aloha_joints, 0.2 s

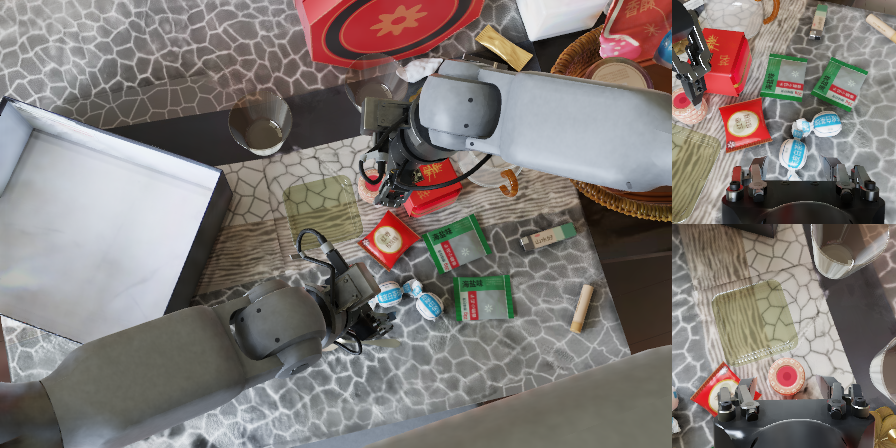R joints -8 46 -62 80 33 -37 -28, 450 -156 56, 9 25 -96, 94 -34 0, 66. L joints 17 -65 71 -95 -50 36 -9, 290 -108 48, 12 -48 -87, -97 -25 0, 57. Camera 124 11 1200, 24 -8 -97, -31 -95 0
[0.295, -1.130, 1.241, -1.651, -0.870, 0.628, -0.161, 0.65, -0.135, 0.802, -1.087, 1.402, 0.573, -0.637, -0.496, 0.75]

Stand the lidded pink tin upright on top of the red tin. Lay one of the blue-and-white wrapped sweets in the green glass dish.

[0.289, -1.186, 1.289, -1.568, -0.897, 0.579, -0.166, 0.64, -0.163, 0.845, -1.094, 1.334, 0.570, -0.610, -0.482, 0.74]
